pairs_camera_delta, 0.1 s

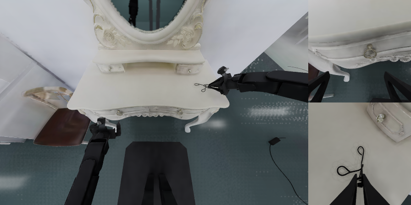R 342 -101 524, -47 -7 88, 59 -76 25, 10. L -262 120 513, -12 -48 87, 99 5 16, 99. Base. Camera 466, 0 -49 -87

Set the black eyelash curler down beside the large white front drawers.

R: position x=+1 y=+8 z=+2 rotation rx=+0.7 ry=-2.2 rz=+3.7 grip=-10 | L: position x=+0 y=+0 z=+0 rotation rx=+0.0 ry=+0.0 rz=+0.1
